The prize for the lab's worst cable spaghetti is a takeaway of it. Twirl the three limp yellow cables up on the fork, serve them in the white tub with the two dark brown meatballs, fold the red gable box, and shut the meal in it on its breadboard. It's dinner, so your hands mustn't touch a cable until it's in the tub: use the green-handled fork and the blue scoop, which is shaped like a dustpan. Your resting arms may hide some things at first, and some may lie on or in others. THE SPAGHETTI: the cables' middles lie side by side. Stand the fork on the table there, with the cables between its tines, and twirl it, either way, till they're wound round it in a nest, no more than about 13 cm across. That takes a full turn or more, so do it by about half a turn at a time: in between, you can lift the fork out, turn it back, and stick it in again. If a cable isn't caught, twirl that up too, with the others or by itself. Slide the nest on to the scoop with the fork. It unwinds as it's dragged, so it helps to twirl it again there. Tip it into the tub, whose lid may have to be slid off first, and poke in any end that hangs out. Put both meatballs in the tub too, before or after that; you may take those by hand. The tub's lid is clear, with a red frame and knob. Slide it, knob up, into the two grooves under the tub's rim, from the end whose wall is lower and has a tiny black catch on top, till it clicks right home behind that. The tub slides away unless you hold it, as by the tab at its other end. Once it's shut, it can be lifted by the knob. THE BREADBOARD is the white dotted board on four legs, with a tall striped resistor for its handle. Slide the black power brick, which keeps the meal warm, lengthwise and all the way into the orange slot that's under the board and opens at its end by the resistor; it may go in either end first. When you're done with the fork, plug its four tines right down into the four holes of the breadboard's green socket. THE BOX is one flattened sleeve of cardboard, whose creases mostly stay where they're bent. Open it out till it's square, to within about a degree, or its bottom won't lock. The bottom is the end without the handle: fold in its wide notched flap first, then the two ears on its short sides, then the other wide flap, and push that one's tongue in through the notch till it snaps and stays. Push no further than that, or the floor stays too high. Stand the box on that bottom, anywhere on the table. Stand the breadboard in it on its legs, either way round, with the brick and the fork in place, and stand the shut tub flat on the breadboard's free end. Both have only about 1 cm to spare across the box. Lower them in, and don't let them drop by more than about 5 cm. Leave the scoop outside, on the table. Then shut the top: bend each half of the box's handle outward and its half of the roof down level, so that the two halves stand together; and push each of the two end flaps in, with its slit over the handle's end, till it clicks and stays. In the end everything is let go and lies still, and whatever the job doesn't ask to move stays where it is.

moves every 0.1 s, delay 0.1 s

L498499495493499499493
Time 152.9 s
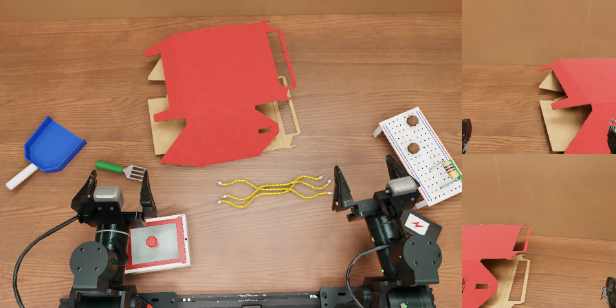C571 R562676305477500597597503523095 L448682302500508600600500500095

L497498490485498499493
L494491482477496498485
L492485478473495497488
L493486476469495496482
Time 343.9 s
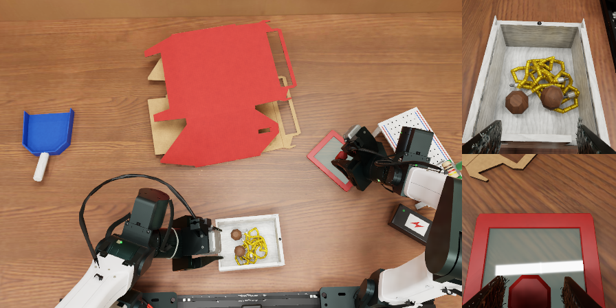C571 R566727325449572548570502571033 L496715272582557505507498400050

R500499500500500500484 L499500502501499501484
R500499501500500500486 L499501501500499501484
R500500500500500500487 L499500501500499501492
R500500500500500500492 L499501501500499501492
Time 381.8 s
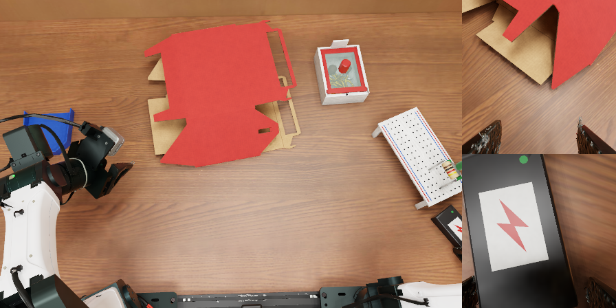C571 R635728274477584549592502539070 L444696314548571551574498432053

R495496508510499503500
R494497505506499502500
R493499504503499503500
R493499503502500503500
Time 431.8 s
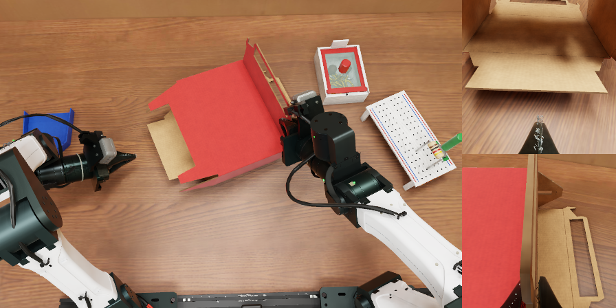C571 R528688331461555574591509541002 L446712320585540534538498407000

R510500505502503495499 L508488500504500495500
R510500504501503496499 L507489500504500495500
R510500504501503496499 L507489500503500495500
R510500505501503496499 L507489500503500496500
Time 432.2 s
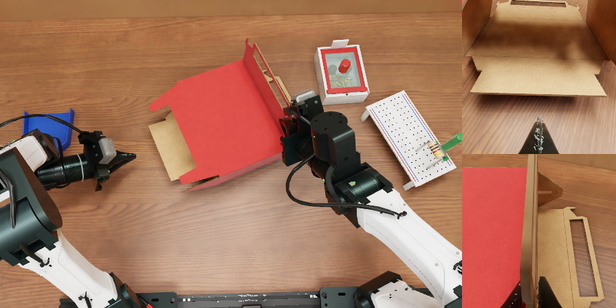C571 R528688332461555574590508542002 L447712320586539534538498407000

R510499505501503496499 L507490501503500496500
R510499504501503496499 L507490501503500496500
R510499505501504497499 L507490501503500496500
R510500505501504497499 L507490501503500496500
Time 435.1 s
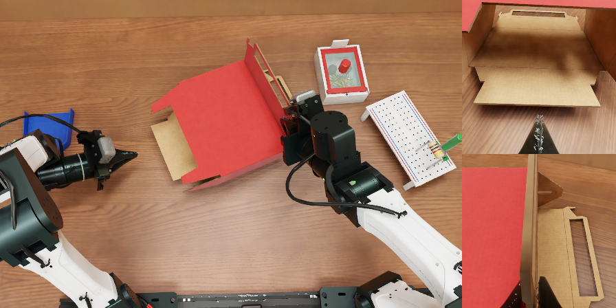C571 R528688332462556574591506542002 L448709320587534535538498408000

R499514502495500498499
R498512504496500498499
R498513505496500498499
R499515504495500498499
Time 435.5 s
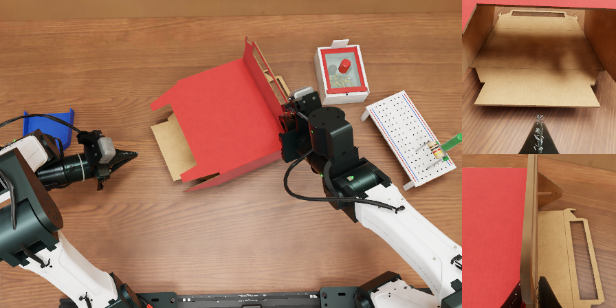C571 R527688334462556573591506542002 L448709320587534535538498408000

R499516504495500498499
R499516503495501499499
R500516503495501499499
R501517501495501499499
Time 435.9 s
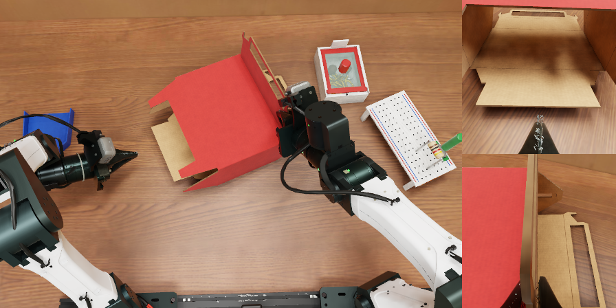C571 R526688336462557573590505542002 L448709320587534535538498408000

R502517499495501499499
R504516493496501499499
R506515488496501499499
R505509491498501500499
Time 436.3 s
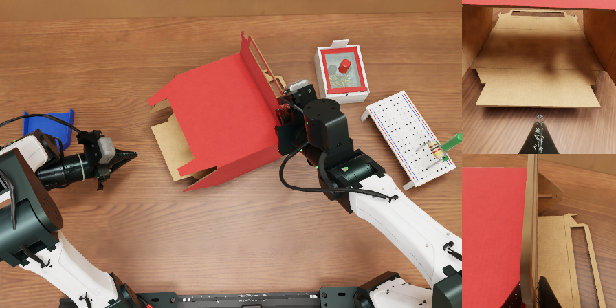C571 R526688337462556574590505542002 L448709320587534535538498408000

R503501495500501501499
R501496500502501502499
R500491502503501503499
R500491502503501503499
R500491501503501503499
R501497500501501502499
R502503498500501501499
R502502498
R501502498
R502502498
R502502498
R501502498
R502502498
R502502498
R502502498
R502502498
R502502498
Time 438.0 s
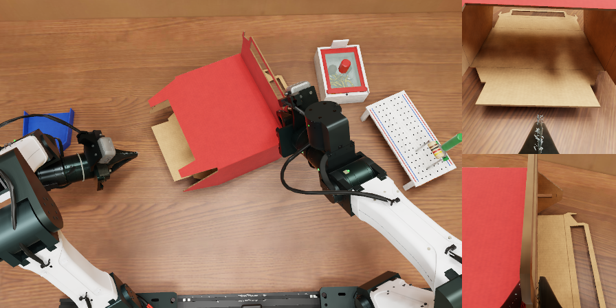C571 R526688336462556574591505542002 L448709320587534535538498408000

R501502498
R501502499
R501502499
R501502499
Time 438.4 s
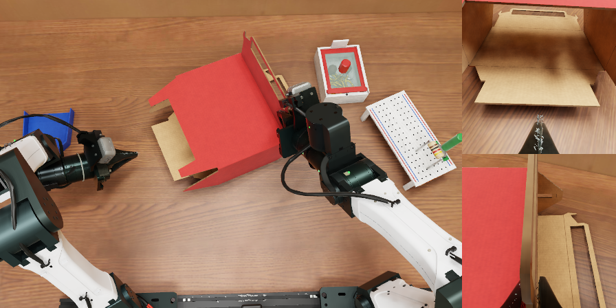C571 R527687336462555574591505542002 L448709320587534535538498408000

R501502499
R500502499 L507495493498500505500
R501502499 L515489487496499510500
R500502499 L526478480491499518500
R500502499 L532473475486497523500
R500502499 L535474473482494525500
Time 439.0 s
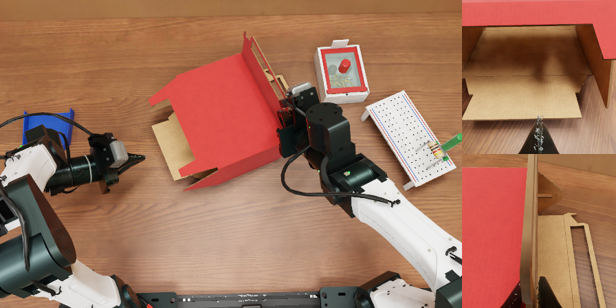C571 R527687336463555574591505542002 L456702315583544534535505407000

R500502499 L533478473480491526500
R500502499 L531491484482490520500
R500502499 L528502494484489514500
R500502499 L523515501487488508500
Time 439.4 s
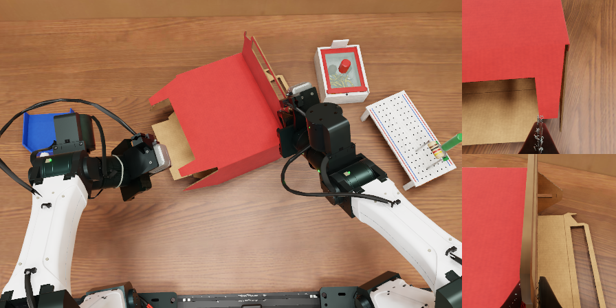C571 R527687336463555575591505541002 L471690307571565528532506405000

R500502499 L519520504490489505500
R500502499 L509528503490490503500
R500502499 L502533503490492503500
R500502499 L500535504492494503500
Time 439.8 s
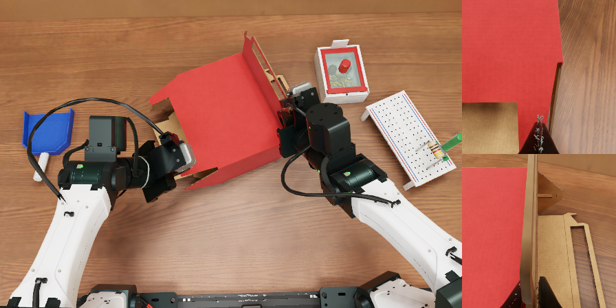C571 R527687336463555575591506541002 L479695307567569528537502407000

R500502499 L503534505494495503500
R500502499 L506531505495496502500
R500502500 L508530506495496502500
L510528506494496502500
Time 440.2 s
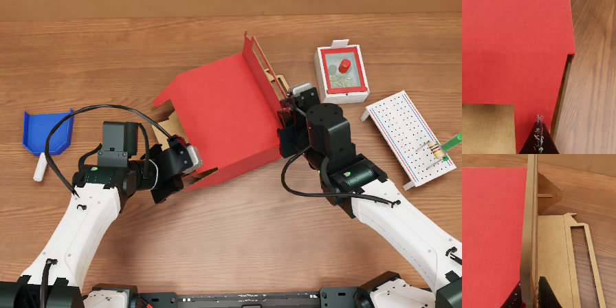C571 R527687336463555575591506541002 L482703309566570528538501408000

R500502500 L512526507494496502500
L515520511496496502500
L517514514497497502500
L517509515497496501500
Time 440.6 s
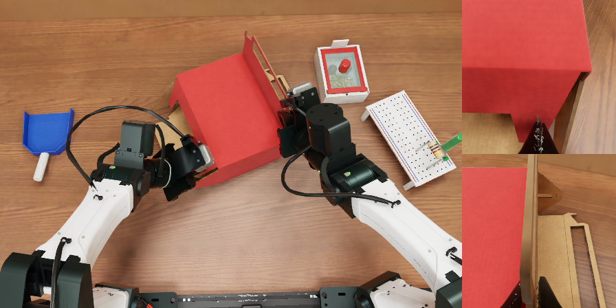C571 R527687336463555575591506541002 L487708311565571527538500408000

R499502499 L518504517498496501500
R499502499 L517499519500496501500
R499502499 L516498519500496501500
R499502499 L510498517500497500500
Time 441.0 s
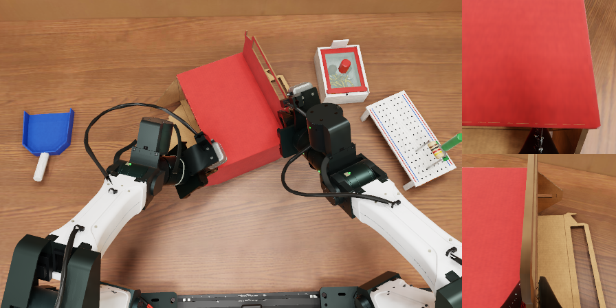C571 R527687336463555575591506541002 L492710312564572526539499408000

L506498515
R499502499 L492496505502497497500
L481492496503497494500
R499502499 L468489487505497491500
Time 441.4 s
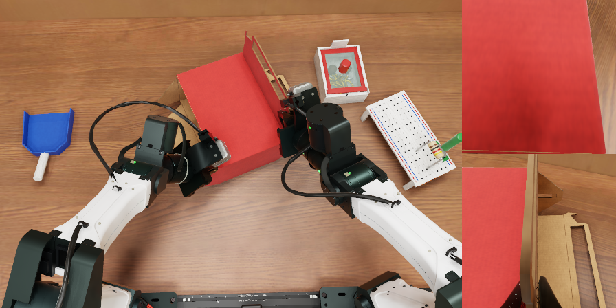C571 R527687336463555575591506541002 L492709313565572527540498409000

R499502499 L462487482506497490500
R499502499 L475493469505493491500
L490498459506490492500
R499502499 L502506464504489493500
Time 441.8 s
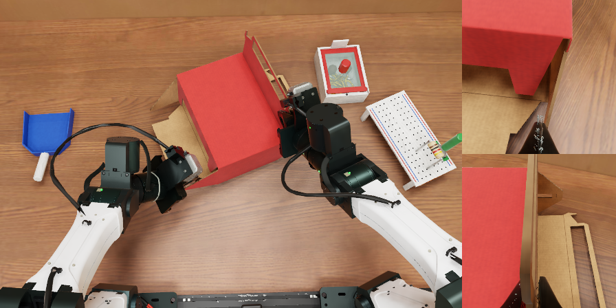C571 R527687336463555575591506541002 L482706302569562538547501412000

R499502499 L506514475500488494500
R499502499 L506525490494490497500
R499502499 L504532500491491500500
R499502499 L501532509492492501500
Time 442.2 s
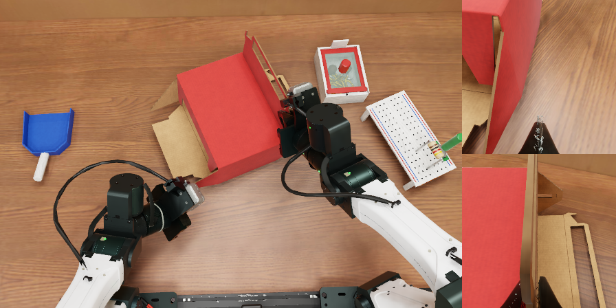C571 R527687336463555575591506541002 L486710296570556544552502414000

R499502499 L499531511492493502500
R499502499 L492517519495495501500
R499502499 L487505528499496501500
R499502499 L488495536503497500500
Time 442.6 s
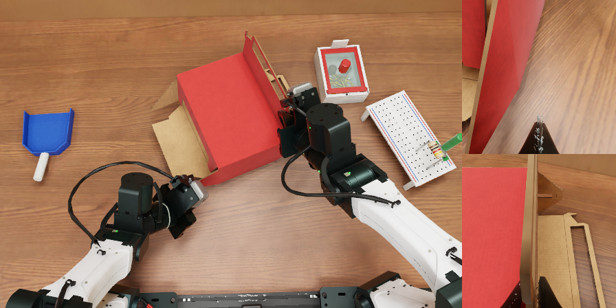C571 R527687336463555575591506541002 L485717298569559542555496416000

R499502499 L492491539505499500500
R499502499 L497495536503500500500
R499502499 L501496535
L506497535503499501500
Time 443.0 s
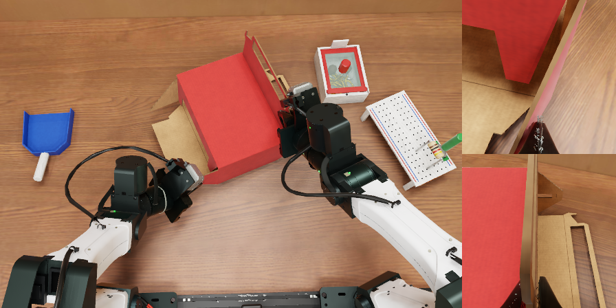C571 R527687336463555575591506541002 L484717307569559543555496417000

R499502499 L509497535503498501500
R499502499 L513497531502497501500
R499502499 L514498527501496501500
R499502499 L515498523501496501500
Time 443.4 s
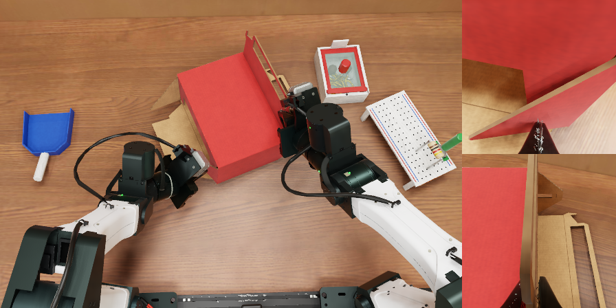C571 R527687336463555575591506540002 L487717313569559543554498416000

R498502499 L515498521501497500500
R498502499 L510498518501497500500
R498502499 L505497516501497500500
R497502499 L492489513502500500500
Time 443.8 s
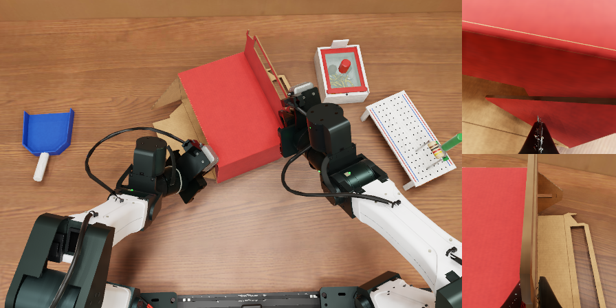C571 R527687336464555575591506540002 L490717316568559543555498416000

R497502499 L482482511503504500500
R497502499 L472477508505508501500
R497502499 L468473508507511502500
R497502499 L474475508509512502500
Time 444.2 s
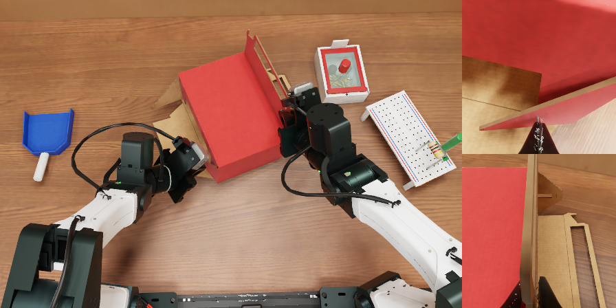C571 R528687336464555575592506540002 L482715314568564536552492415000

R497502499 L481478510511511501500
R497502499 L490484511511508501500
R497502499 L495488512509505501500
R498502499 L498495508505503501500
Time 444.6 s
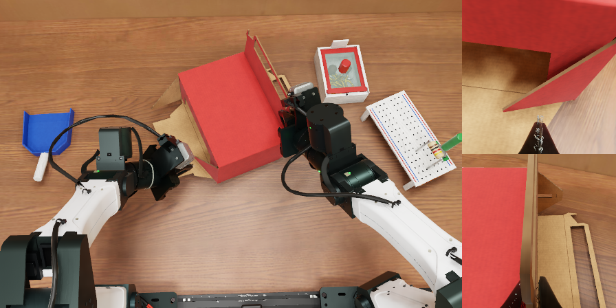C571 R527687336464555575591506540002 L479711314571562533544497410000

R498501499 L499500506502501501500
R498502499 L498501506
R498502499 L498501506
R498502499 L498501506
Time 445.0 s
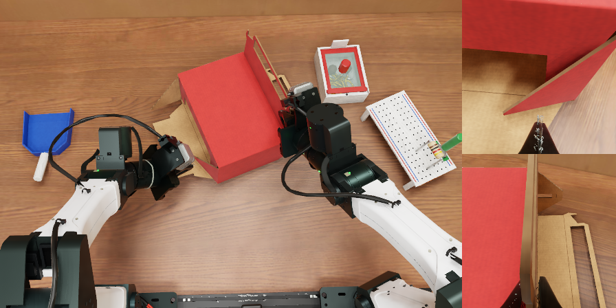C571 R527687336463555575591506540002 L479711313571562532543498410000

R498502499 L498501506
R498502499 L497501506
R498502499 L497501506
R498502499 L497501506
R498502499 L498501506
R498502499 L498501506
R498502499 L497501506
R498502499 L497501506
R498502499 L498501506
R498502499 L498501506
R498502499 L490499518500498500500
R498502499 L482498529
R498502499 L474495542
R498502499 L470493547
R498502499 L469491549503500500500
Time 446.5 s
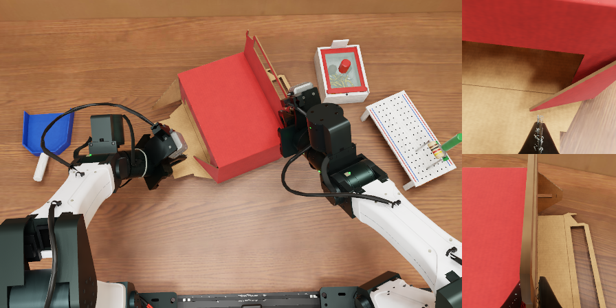C571 R527687336463555575591506540002 L474710320571563532545495411000

R498502499 L468491549504501500500
R498502499 L468492549504502500500
R498502499 L468494549504502500500
R498502499 L471498554505506499500
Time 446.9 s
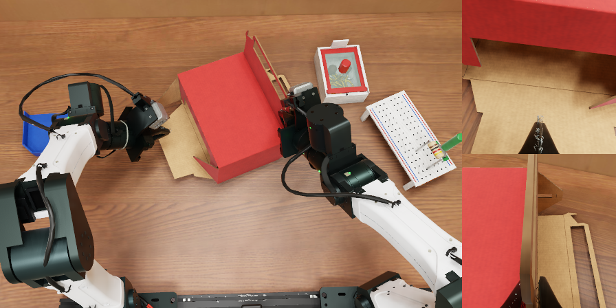C571 R527687336463555575591506540002 L464707334571563531544494411000

R498501499 L473502558505510498500
R498502499 L476507560506514497500
R498502499 L478509559508516496500
R498501499 L488515548509514497500
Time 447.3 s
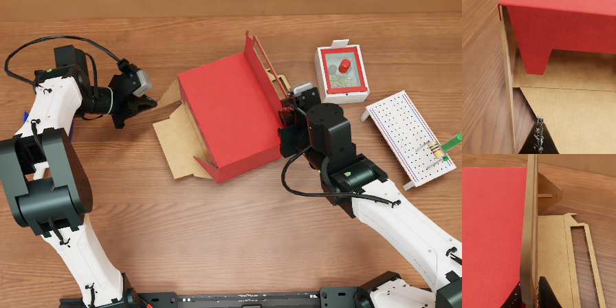C571 R527687336463555575591506541002 L457706352576561522535491407000

R498502499 L497521538510511498500
R498501499 L505529518505507499500
R498502499 L510535506501503498500
R498501499 L513530498500501499500
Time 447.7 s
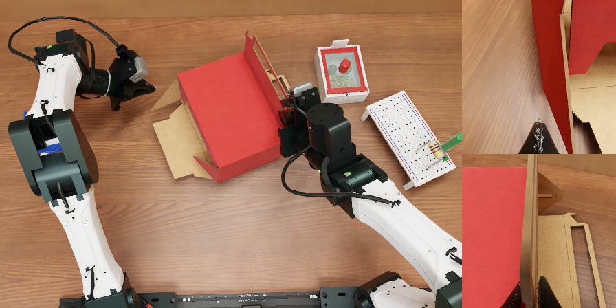C571 R527687336463555575591506541002 L456711362579558519525498403000

R498502499 L513525493499500499500
R498502499 L510515485
R498502499 L507503482
R498502499 L508494482
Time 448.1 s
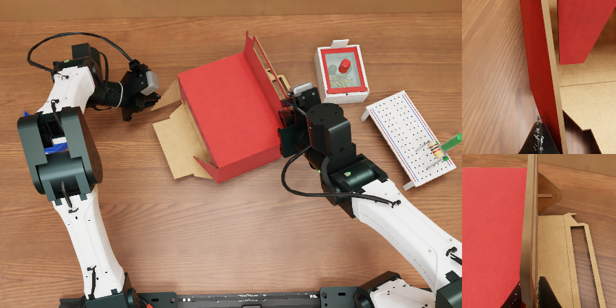C571 R527687336463555575591505541002 L460720357580558517523496403000

R499502499 L511492484
R499502499 L517495486
R499502499 L521498487
R499502499 L523499491498499500500
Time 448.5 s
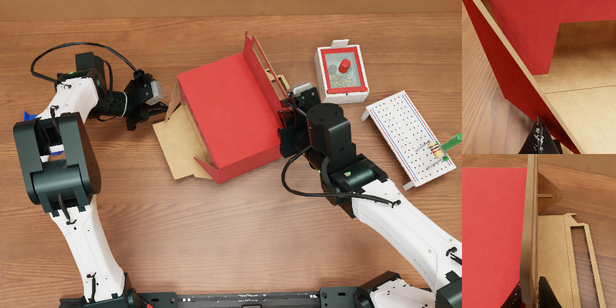C571 R527687336463555575591505541002 L464718352580558518523499403000

R499502499 L523499494497498501500
R499502499 L521499500497498501500
R499502499 L520500503497498501500
R499502499 L519500507
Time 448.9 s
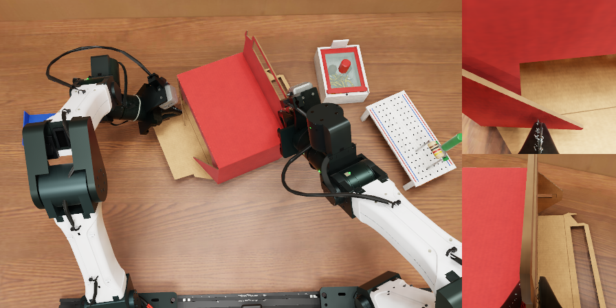C571 R527687336463555575591505541002 L471718350579558518523498403000

R499502499 L517500510
R499502499 L511500508
R499501499 L506500508
R499502499 L493497502501494501500
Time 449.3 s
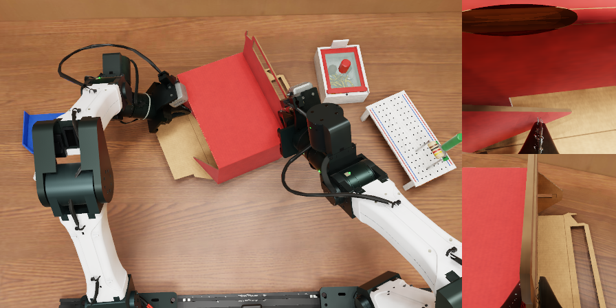C571 R527687336463555575591505541002 L475718351579559517523496403000

R499501499 L482495495501491502500
R499502499 L470492485499487503500
R498502499 L461489482499484505500
R498501499 L458490476500483502500
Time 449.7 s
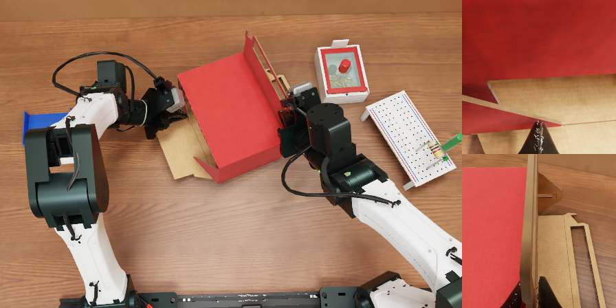C571 R527687336463555575591505541002 L472717346577559522530497405000

R498502499 L462492470500484499500
R499502499 L469500458502490492523
R499501499 L476503450506495486523
R498502499 L482504449508498483531
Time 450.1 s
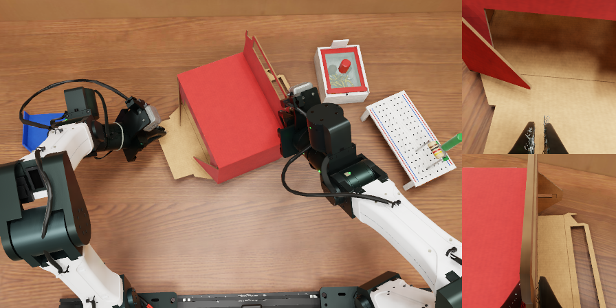C571 R527687336463555575591505541002 L461715333575557534544496410015

R499502499 L487501453511500483518
R499502499 L489505468511501487508
R499501499 L490512477509502490500
R499502499 L490515490508502495500
